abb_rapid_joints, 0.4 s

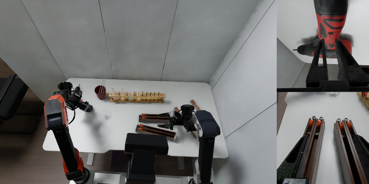R joints 6 122 -41 -39 74 -46, 329 -109 113, 4 97 -24, 100 -4 1, 64. L joints 18 119 -81 27 -10 131, 415 441 97, 37 -2 -93, -85 40 -35, 15. Camera -92 4 1042, 56 3 -83, 8 -100 1
T_ROB_R: MoveAbsJ [5.6,122.1,-41.4,-39.5,73.9,-45.6], vmax, fine, tool0;
T_ROB_R: g_MoveTo 64.4;
T_ROB_L: MoveAbsJ [18.2,119.0,-80.8,27.4,-10.0,131.0], vmax, fine, tool0;
T_ROB_L: g_MoveTo 14.9;

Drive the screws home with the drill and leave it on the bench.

T_ROB_R: g_MoveTo 65.1;
T_ROB_L: MoveAbsJ [19.1,121.2,-81.9,26.1,-8.0,132.9], vmax, fine, tool0;
T_ROB_L: g_MoveTo 16.0;
